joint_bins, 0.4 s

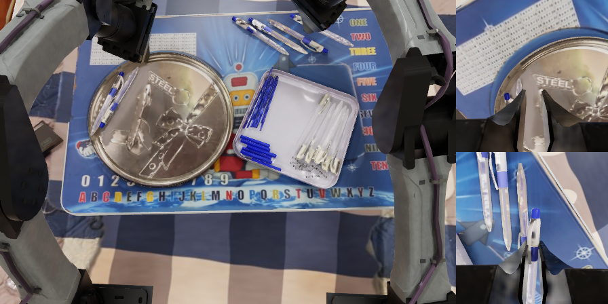R joints 10 149 138 -60 -19 -43, 536 -122 41, 24 38 -89, 83 -55 -1, 11. L joints -4 115 86 -36 11 16, 447 193 72, 41 -23 -88, -40 -92 5, 18. Camera 53 8 733, 30 3 -95, 4 -100 -2

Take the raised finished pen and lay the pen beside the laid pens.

128 130 123 135 128 128 20 128 132 130 125 124 131 51
